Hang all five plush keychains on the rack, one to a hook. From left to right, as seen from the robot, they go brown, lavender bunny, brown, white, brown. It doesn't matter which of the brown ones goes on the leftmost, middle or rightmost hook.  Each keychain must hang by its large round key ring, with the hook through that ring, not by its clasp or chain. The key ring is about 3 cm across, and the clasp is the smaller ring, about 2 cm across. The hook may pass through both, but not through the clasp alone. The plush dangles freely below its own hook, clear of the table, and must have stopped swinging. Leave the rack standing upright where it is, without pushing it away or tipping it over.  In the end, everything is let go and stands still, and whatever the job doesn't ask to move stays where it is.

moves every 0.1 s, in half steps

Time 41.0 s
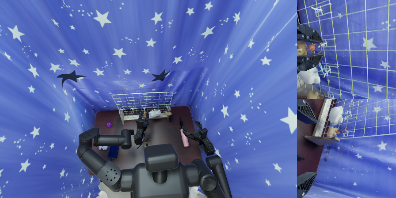C560 R572768348461534586591500541108e606744206 L487766368517531594598499483030e396721293

L496508520
L496508516
L496508514
L496508514
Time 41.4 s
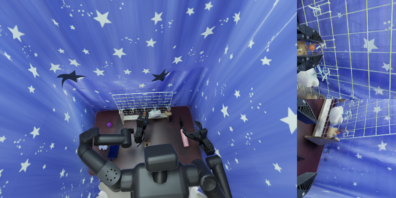C560 R572768348461534586591500541108e606744206 L486767371517531594598499483030e397721294

L497510512
L497510512e500512496
L497506508e500512496
L498502504
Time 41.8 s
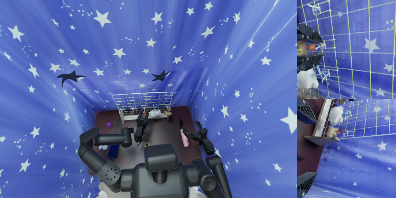C560 R572768348461534586591500541108e606744206 L486768373517531594598499483030e397722293

L498502502
L498502502
L496502502
L496502502
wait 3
L500500500500500502521
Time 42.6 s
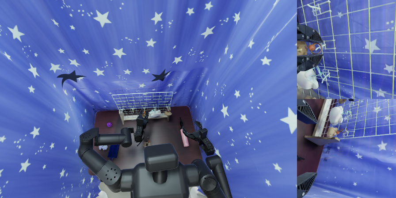C560 R572768348461534586591500541108e606744206 L486768373516531594599499483031e397722293

L500500500500500500521
L500500500500500500517
L500500500500500500507
hold
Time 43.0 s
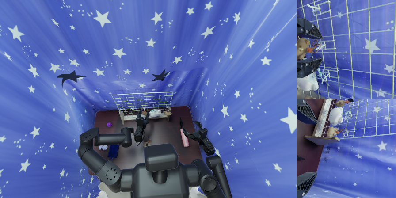C560 R572768348461534586591500541108e606744206 L486768373516531594599499483049e397722293

hold
hold
hold
L500500484
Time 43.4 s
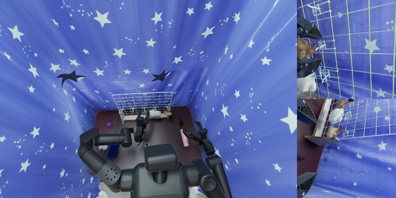C560 R572768348461534586591500541108e606744206 L486768373516531594599500483049e397722293

L498500470
L498508445488498501500
L496514431480494502500
L502516430471494503500
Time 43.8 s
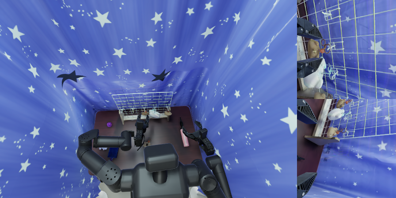C560 R572768348461534586591500541108e606744206 L484771362512541591599500487049e395722292

L504524434465492504500e502506500
L509524443465492504500e509512507
L515530445466492500500
L514538451466492500500
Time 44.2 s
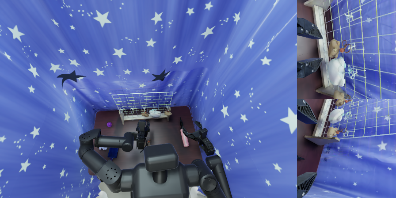C560 R572768348461534586591500541108e606744206 L485778350505563578600500494049e398723294

L513542455466492500500
L515544459466490500500
L512548463464490500500
L512550467464490500500
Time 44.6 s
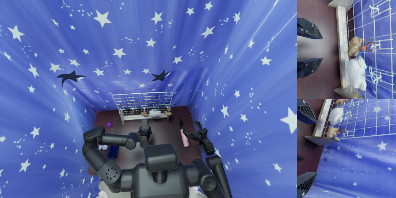C560 R572768348461534586591500541108e606744206 L487788341500581558600500500049e402725298

L509552471466490500500
L511556473466490498500
L509558475464488498500e521492523
L508558481464488498500e521486525
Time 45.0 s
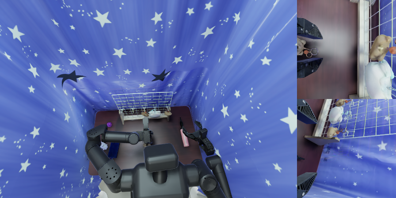C560 R572768348461534586591500541108e606744206 L489799335498593537600499507049e406726301

L506558487466490498500
L503560488466490496500
L503554492470490496500
L500536496480492498500e514490514
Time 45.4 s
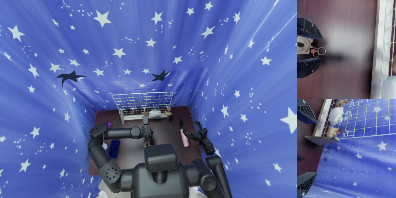C560 R572768348461534586591500541108e606744206 L490811331498599512599500515049e410726304

L502530498486496498500e512486516
L498528502490498499500
L498528500490496499500
L498522498492496499500
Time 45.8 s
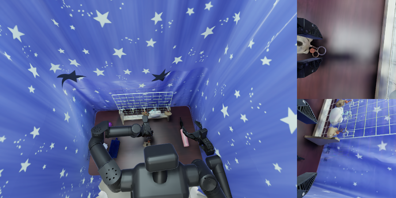C560 R572768348461534586591500541108e606744206 L490816331499600505599500517049e412725305

L502518496494498499500e511492509
L502516496494500499500e511488511
L498514500496500502500
L498514502496498500500
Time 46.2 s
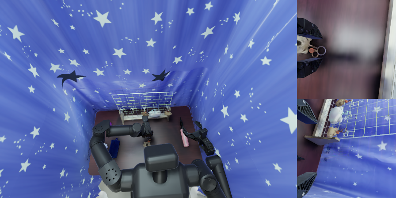C560 R572768348461534586591500541108e606744206 L490820331500600501598500518049e413724307

L500514498494498499500
L500512498
L502506498
Le502492504
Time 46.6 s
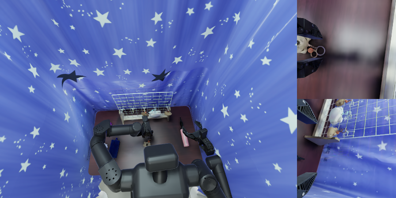C560 R572768348461534586591500541108e606744206 L490821331500600499598500519049e414725307

Le502490504
hold
hold
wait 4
L502516498500502498500
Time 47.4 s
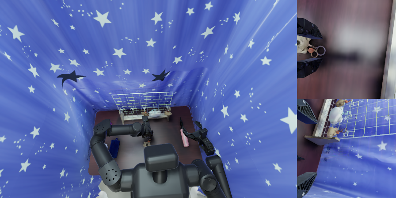C560 R572768348461534586591500541108e606744206 L490822331500600499598500518049e415724308

L506530497
L500526496500502500500
L501522494500504502500
L500522496
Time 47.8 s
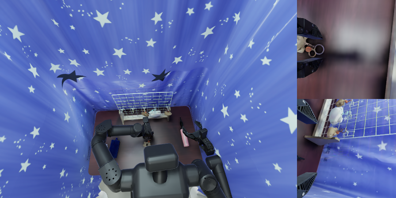C560 R572768348461534586591500541108e606744206 L491826330501600500599499516049e416726308

L503522494
L500518496500502500500
L500514498
L498514498
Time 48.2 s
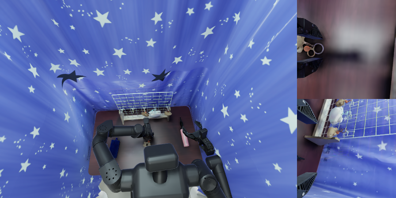C560 R572768348461534586591500541108e606744206 L492829329501600500599499515049e417727308

L498514496
L499514494
L498512496
L498506498
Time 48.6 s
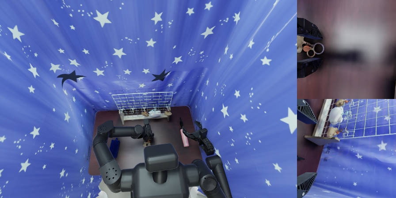C560 R572768348461534586591500541108e606744206 L492831328501600499599499515049e417728308

hold
hold
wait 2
L498502502500500500465
L500502502500500500465
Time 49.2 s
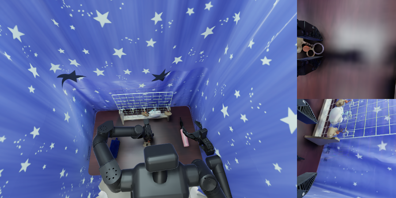C560 R572768348461534586591500541108e606744206 L492831328501600500599499515036e417728308

L500502502500500500473
L500500500500500500486
L500500500500500500486
L500500500500500500486
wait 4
L498488498
L498474496
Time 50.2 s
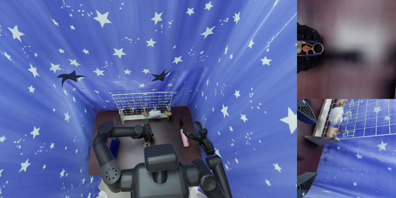C560 R572768348461534586591500541108e606744206 L491830327500600499599500515030e417728307

L499450494506500501490
L500432496512500499490
L498412498524502501490
L494398499534502502490
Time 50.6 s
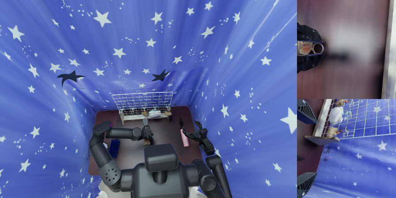C560 R572768348461534586591500541108e606744206 L490819328499600509599500516030e412724306

L486396500536504502490
L476402501536504504490
L460412513536502504490
L451420520536502504490
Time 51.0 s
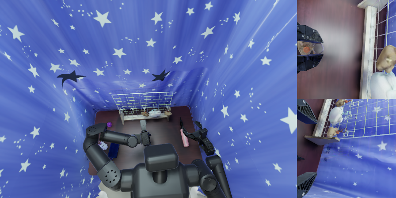C560 R572768348461534586591500541108e606744206 L483798331496592538599499513030e404718302

L434432530536500504490e450456466
L430442532536502504490e445458455
L430456534534500506490
L434468528528500505490
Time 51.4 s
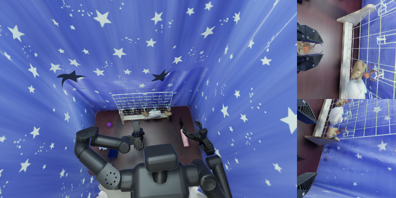C560 R572768348461534586591500541108e606744206 L470787338493580560599499513030e394712293

L445476524522500503490
L447476526524500503490
L444476530526500503490
L447482526522500505490
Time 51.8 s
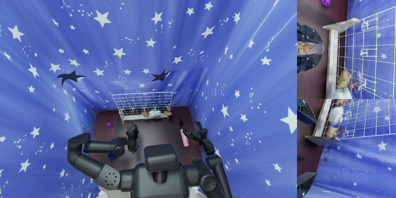C560 R572768348461534586591500541108e606744206 L459782344492567573599499512030e386710282

L444480530522500505490
L441476535526500503490
L444480532524498503490
L446478530522498503490
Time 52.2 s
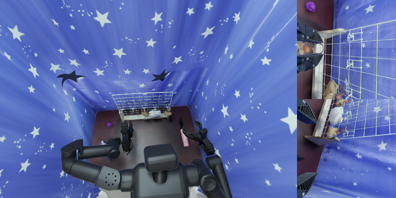C560 R572768348461534586591500541108e606744206 L449777351491553584599499511030e381710271

L448474534524500503490
L446474534524498503490
L452468535524498503490
L456460535524500503490
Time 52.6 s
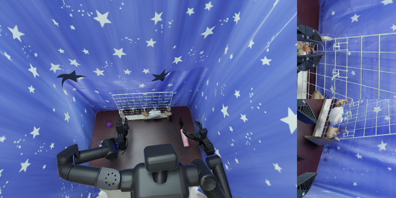C560 R572768348461534586591500541108e606744206 L439770358491537592599499510030e379710263

L468460530516500502490e493502471
L479464522510498501490
L494476513
L500490504
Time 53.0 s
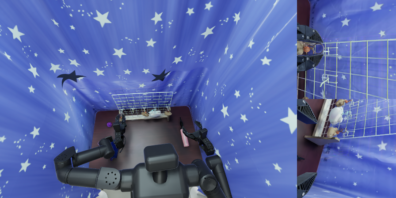C560 R572768348461534586591500541108e606744206 L436765362490532594599499511030e378710260

L502496502
L502496502
L502496502
L500496502
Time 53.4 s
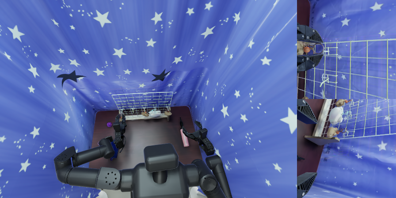C560 R572768348461534586591500541108e606744206 L436765362490532594599499511030e378710260

hold
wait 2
L505500513
L507504525
L504502521
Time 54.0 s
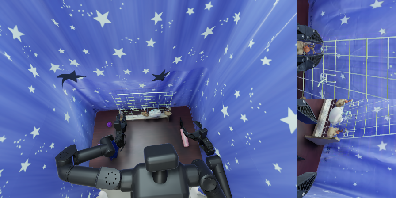C560 R572768348461534586591500541108e606744206 L437765365490531594599499511030e379710263

L500504516
L500506516
L502508516
L500508514
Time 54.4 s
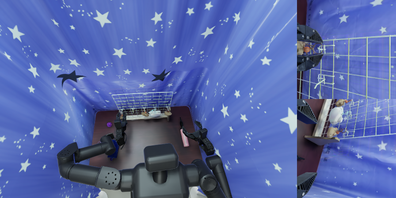C560 R572768348461534586591500541108e606744206 L437766368490531595599499511030e380710266

L501510512
L501508510
L503510508
L501510510
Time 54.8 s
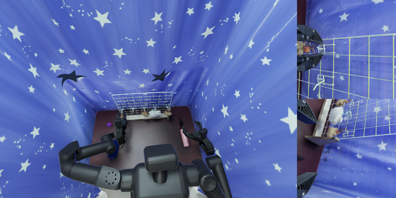C560 R572768348461534586591500541108e606744206 L437768370490531595599499511030e380711268

L501506506
hold
hold
hold
hold
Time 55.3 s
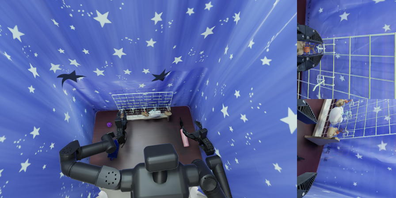C560 R572768348461534586591500541108e606744206 L437768371490531595599499511030e381711269

L500502500500500500521
L500502500500500500521
L500502500500500500517
L498500500500500500507
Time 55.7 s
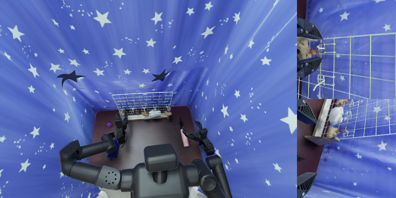C560 R572768348461534586591500541108e606744206 L437768371490531594599499511047e381711269

hold
hold
hold
hold
L502500484
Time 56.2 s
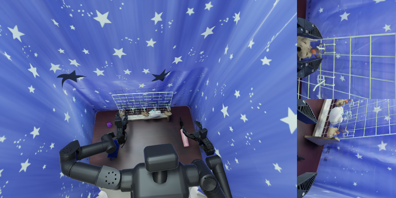C560 R572768348461534586591500541108e606744206 L437768370490531595599499511049e380711268

L504502470498498502500
L501508444492494499500
L500510430488490499500
L500510448492494499500
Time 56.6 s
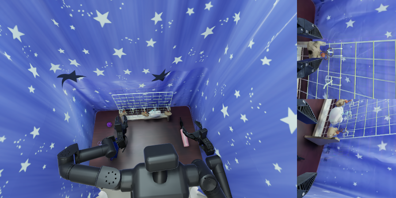C560 R572768348461534586591500541108e606744206 L436769361485535592599500516049e379711264

L492514453488490497500
L473520442482480496500
L482516450484484496500
L475520457485484494500
